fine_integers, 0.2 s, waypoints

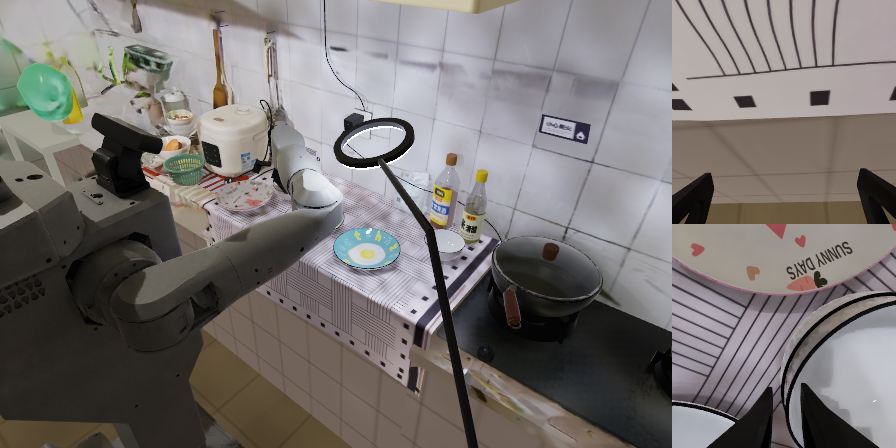R 688 180 69, 13 11 -99, 82 54 17, 17. L 429 290 -217, 87 9 -48, 1 -99 -16, 89. Base. Camera -224 -809 838, 63 53 -56, 65 -76 0
68802,18043,6868,14562,26972,2445,1740,42856,28958,-21740,-25802,1072,-15106,8901,0,0,0

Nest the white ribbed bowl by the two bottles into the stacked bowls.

68418,17640,7925,14583,27031,2279,3600,42855,28959,-21742,-25808,1080,-15104,8900,0,0,0
